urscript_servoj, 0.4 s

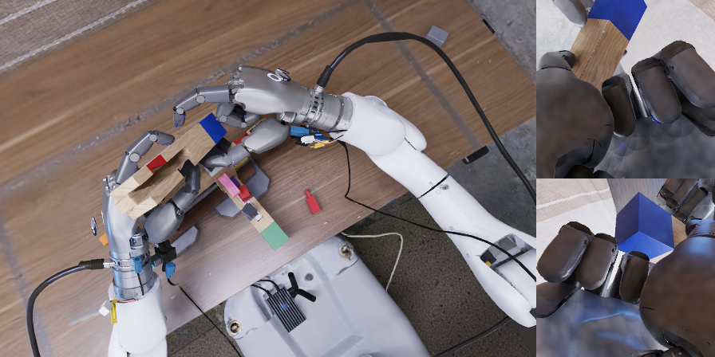R joints -37 -14 -9 -72 -9 51 23, 562 5 322, -5 99 -11, -91 -9 -40, 54, tips -27 -132 239, -25 -192 239, -4 -138 138, 19 -142 130, 32 -145 124. L joints 44 24 26 -76 1 -53 9, 543 31 352, 11 -99 13, 91 15 37, 34, tips -49 146 229, -48 189 231, -18 138 131, 4 142 127, 22 144 123. Camera 386 2 768, 18 -11 -98, -54 -84 0
servoj([-0.6539, -0.2384, -0.1576, -1.2645, -0.1624, 0.8946, 0.3957]) # right
rq_move(110) # right
set_thumb([-0.027, -0.132, 0.239]) # right
set_index([-0.025, -0.192, 0.239]) # right
set_middle([-0.004, -0.138, 0.138]) # right
set_ring([0.019, -0.142, 0.130]) # right
set_little([0.032, -0.145, 0.124]) # right
servoj([0.7610, 0.4225, 0.4478, -1.3330, 0.0094, -0.9226, 0.1496]) # left
rq_move(163) # left
set_thumb([-0.049, 0.146, 0.229]) # left
set_index([-0.048, 0.189, 0.231]) # left
set_middle([-0.018, 0.138, 0.131]) # left
set_ring([0.004, 0.142, 0.127]) # left
set_little([0.022, 0.144, 0.123]) # left

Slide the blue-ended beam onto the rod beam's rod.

servoj([-0.6445, -0.2384, -0.1651, -1.2494, -0.1597, 0.8985, 0.4018]) # right
rq_move(214) # right
set_thumb([-0.024, -0.142, 0.237]) # right
set_index([-0.020, -0.181, 0.236]) # right
rq_move(255) # left
set_thumb([-0.049, 0.145, 0.229]) # left
set_little([0.022, 0.145, 0.123]) # left
